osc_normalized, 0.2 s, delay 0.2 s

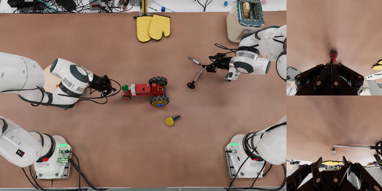R 518 -378 58, 48 59 -65, -78 63 0, 80. L 308 192 112, 2 -59 -81, 100 3 0, 0. Camera -84 15 1045, 36 1 -93, -1 -100 -1

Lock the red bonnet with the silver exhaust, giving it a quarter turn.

[0.063, 0.077, -0.076, 0.003, -0.003, -0.002, -0.79, 0.000, 0.000, 0.000, 0.000, 0.000, 0.000, 1.00]
